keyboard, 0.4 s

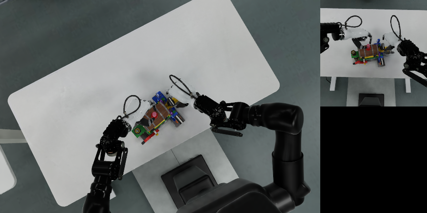R 54 1214 161, -52 77 -36, -60 -3 80, 60, tips -68 120 184, -63 191 194, -65 125 143, -84 131 131, -103 137 120. L -20 1181 97, 74 66 -13, 13 5 99, 27, tips 38 113 195, 41 174 210, 45 124 155, 66 127 146, 87 134 139. Camera 1395, 0 99 11, 100 0 0

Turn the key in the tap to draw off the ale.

R> x3 L> a79 r19 s49 i4 q5 j8 z6
